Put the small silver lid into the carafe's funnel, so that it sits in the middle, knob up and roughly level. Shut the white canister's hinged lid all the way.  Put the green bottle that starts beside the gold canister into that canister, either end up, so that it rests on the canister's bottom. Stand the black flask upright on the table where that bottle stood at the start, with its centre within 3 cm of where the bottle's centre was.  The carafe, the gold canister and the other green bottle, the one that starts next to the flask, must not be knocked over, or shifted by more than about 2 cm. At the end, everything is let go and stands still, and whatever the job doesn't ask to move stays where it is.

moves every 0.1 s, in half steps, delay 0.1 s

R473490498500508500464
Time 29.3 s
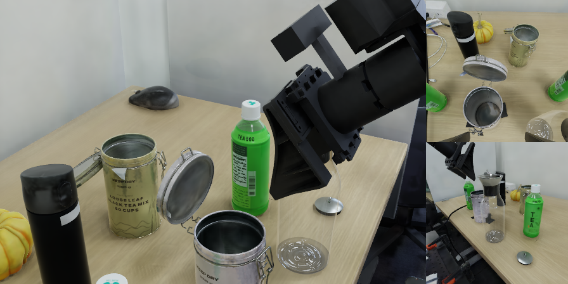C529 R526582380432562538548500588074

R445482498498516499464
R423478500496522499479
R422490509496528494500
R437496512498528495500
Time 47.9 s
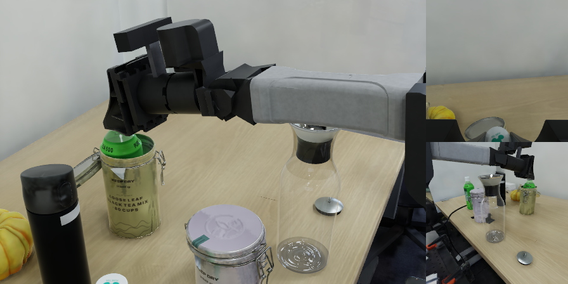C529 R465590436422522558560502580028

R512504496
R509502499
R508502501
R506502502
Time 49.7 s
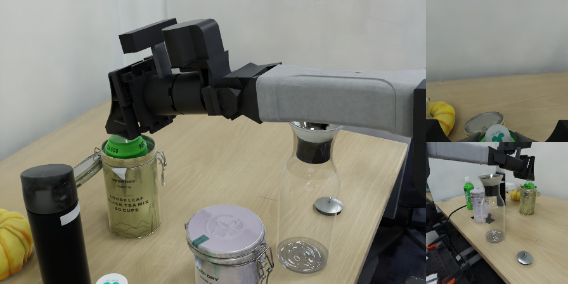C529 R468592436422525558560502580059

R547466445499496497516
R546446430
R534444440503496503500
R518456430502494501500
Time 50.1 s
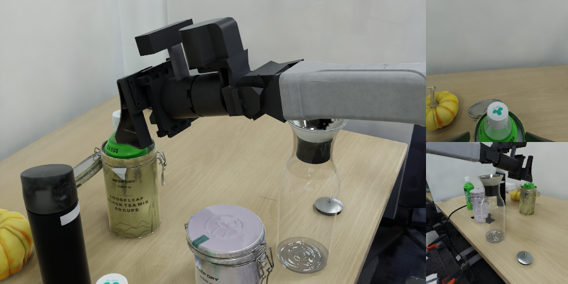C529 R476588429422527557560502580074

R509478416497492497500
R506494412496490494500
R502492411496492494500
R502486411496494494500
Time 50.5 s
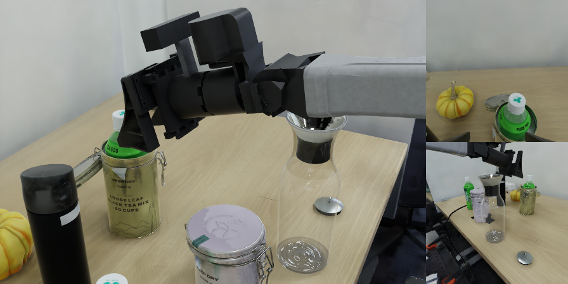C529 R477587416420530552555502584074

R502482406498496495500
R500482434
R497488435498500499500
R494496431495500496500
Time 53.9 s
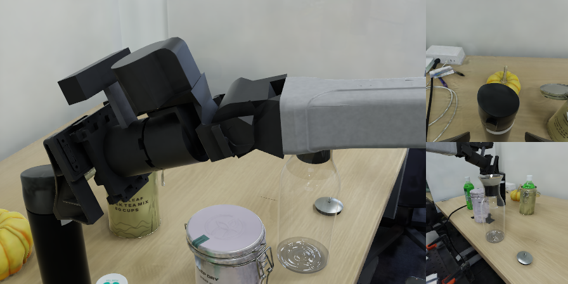C529 R461592383418539542546501589074

R449538527
R452528529
R466516528
R475508525
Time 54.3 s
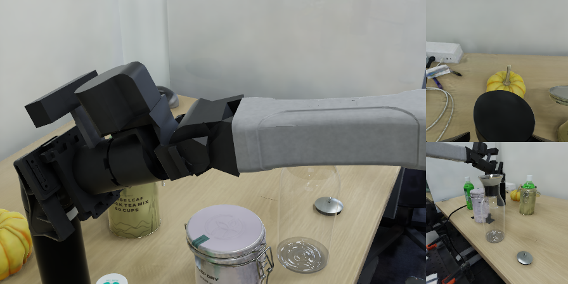C529 R453598387419540542547501589074

R487504517
R493500512
R496500509
R496500509
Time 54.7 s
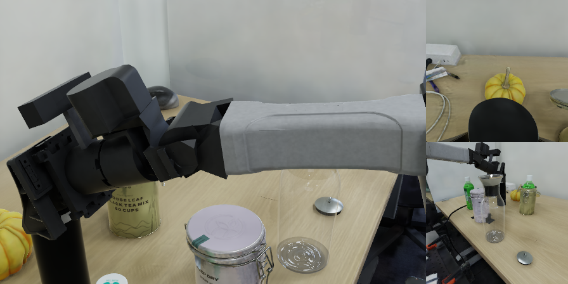C529 R451599388419540543547501588074

R499502508
R499502508
R500502506
R499502504
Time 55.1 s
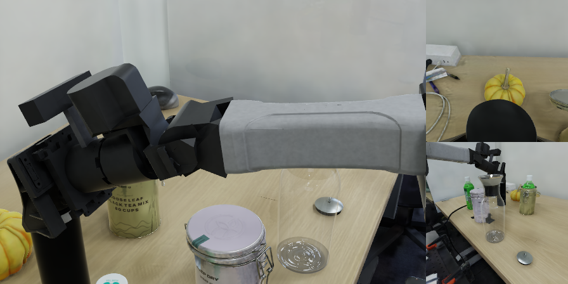C529 R451599389418540542547502588074

R499502502501498498460
R500502500501498498460
R500502500501498498460
R502502501501500498460
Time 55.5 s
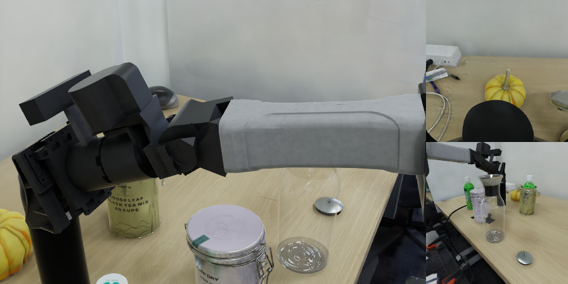C529 R451599389418540541546502589061

R502502501501500498460
hold
R505482504
R508462507
R527440523500498500490
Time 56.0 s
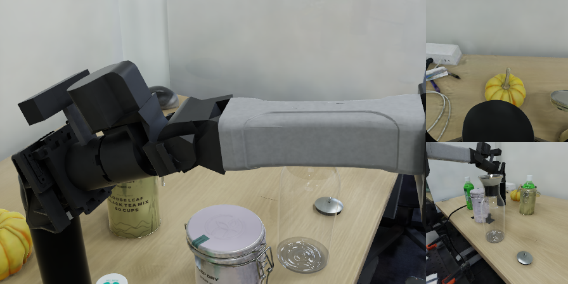C529 R452599388419543541545501589061

R543418538500494504490
R557414552501492509490
R568410556504492512490
R579408550504490512490
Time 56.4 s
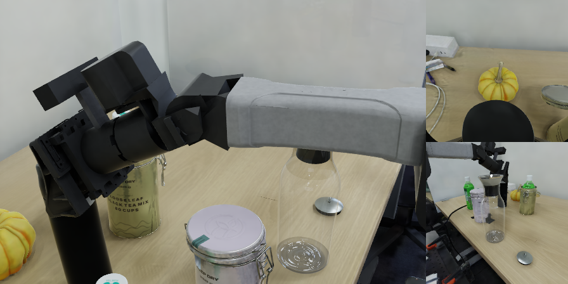C529 R458598398421548538544501590061

R584408539504488512490
R580410531503484514490
R578418526505484515490
R579426528504482512490
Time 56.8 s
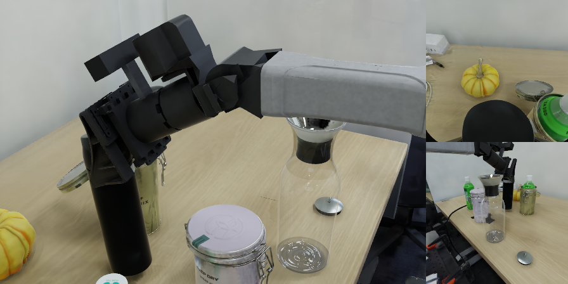C529 R471595408420549535541502591061

R577430529504482512490
R577430529504482512490
R577430528506482511490
R576430525506482511490
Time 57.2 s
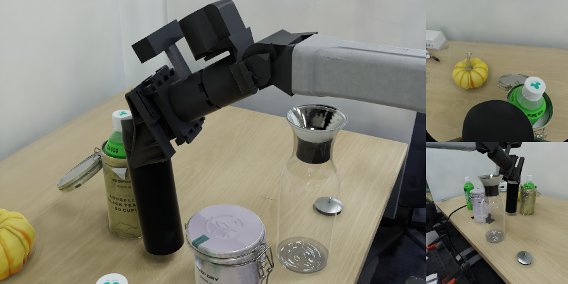C529 R482594418419550530536503593061

R572428524508482514490
R572430525508482514490
R571430527508482514490
R568430528508482514490
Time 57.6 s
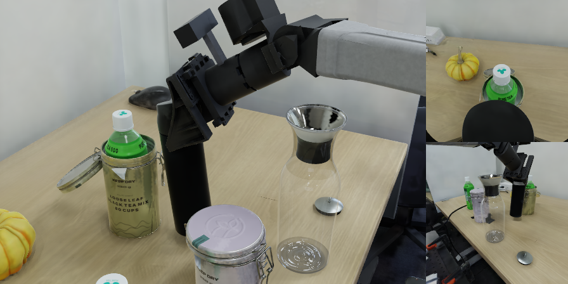C529 R494594427417551525532505595061

R541424511511484517490
R535418514514484520490
R542424520514482518490
R550428526513482518490
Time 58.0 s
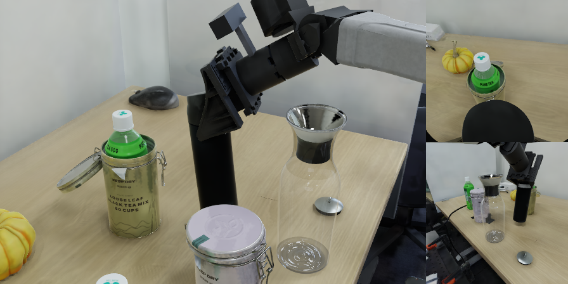C529 R503592433415549520527507596061

R560446540513484518490
R556470543511484515490
R545490532508484512490
R526508516506484511490
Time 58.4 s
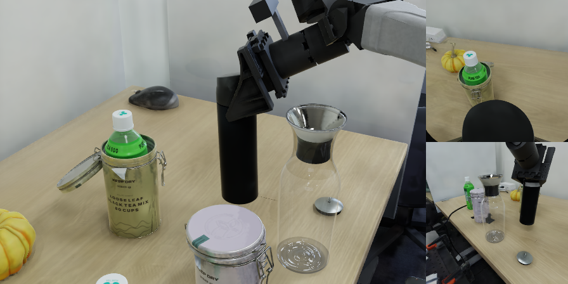C529 R515590443412544519524505597061

R513510505506486511490
R504510495505488508490
R504516489500490506490
R504510491500492506490
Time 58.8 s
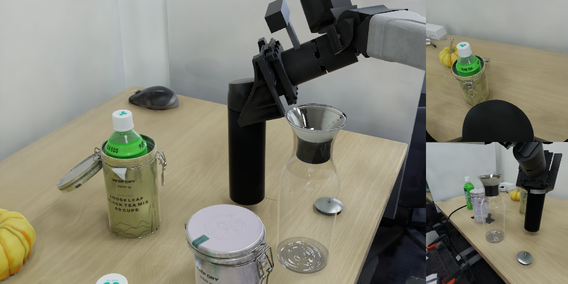C529 R517594446411542517520503598061

R504510491500494504490
R502510490500494504490
R500512489500496504490
R500510489500496504490
